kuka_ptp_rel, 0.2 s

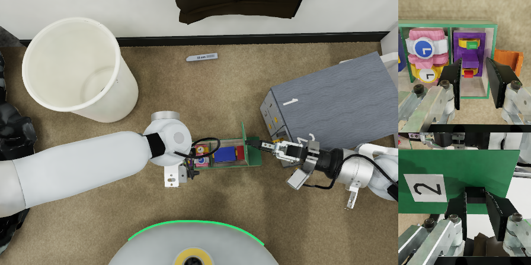R joints -38 46 -36 62 -80 32 53, 402 -76 241, 25 96 -14, -1 14 99, 22. L joints 6 -67 77 -72 41 -16 50, 380 112 61, 0 2 -100, -9 100 2, 29. Camera 306 1 860, 19 8 -98, 3 -100 -7

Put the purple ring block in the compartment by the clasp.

R: GRIP(8.5)
L: PTP_REL {A1 -1.28, A2 1.34, A3 -0.49, A4 -3.09, A5 -0.95, A6 0.39, A7 1.89}
L: GRIP(29.0)
